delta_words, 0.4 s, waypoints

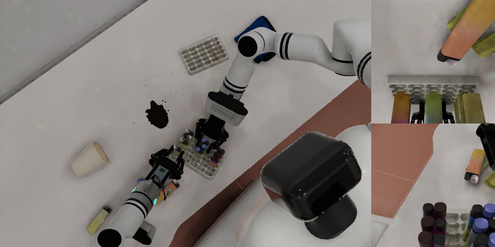R 51 1182 252, -33 76 -55, -86 0 51, 26. L -25 1124 218, 41 58 70, -86 -1 50, 21. Camera 1203, 0 97 26, 100 0 0

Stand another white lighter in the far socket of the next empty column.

R right 0 open 1 L right 5 down 1 away 4 tipright 1 close 21
